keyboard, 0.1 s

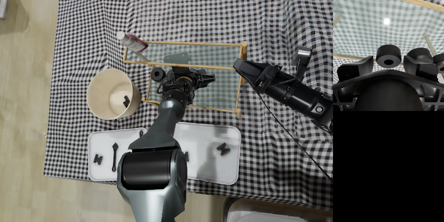R 3 565 188, -82 1 58, -1 -100 0, 9. L -143 733 216, -2 89 46, -100 1 -6, 60. Camera 931, -30 95 13, 95 30 0

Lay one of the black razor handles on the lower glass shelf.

R> x9 L> s1 x1
